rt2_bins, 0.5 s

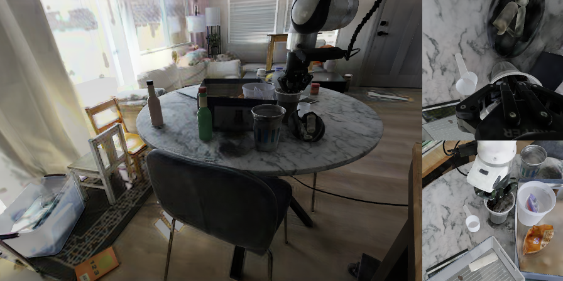R 527 -165 92, 1 0 -100, 54 84 1, 10. Camera 275 576 338, 58 -65 -49, -76 -65 -5

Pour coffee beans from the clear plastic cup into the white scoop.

0 129 128 129 128 127 128 255
